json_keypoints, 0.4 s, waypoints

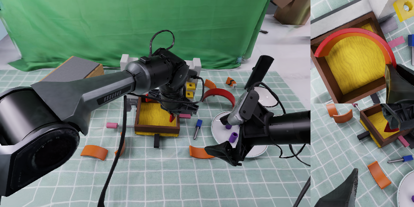R 275 -139 130, 38 58 -72, 84 -54 1, 99. L 386 -39 88, 28 -16 -94, -47 -88 1, 7. Camera 12 29 517, 69 -2 -73, 1 -100 3
{"right": {"points": [229.6, -208.6, 216.3, 225.1, -106.7, 129.6, 324.9, -170.8, 130.3]}, "left": {"points": [351.3, -19.5, 201.2, 379.1, -51.4, 88.0, 392.0, -27.2, 87.7]}}

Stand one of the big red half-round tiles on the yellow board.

{"right": {"points": [229.5, -208.7, 216.3, 225.0, -106.8, 129.5, 324.9, -170.9, 130.3]}, "left": {"points": [359.4, -25.9, 187.0, 388.6, -51.9, 73.1, 397.9, -34.2, 73.2]}}
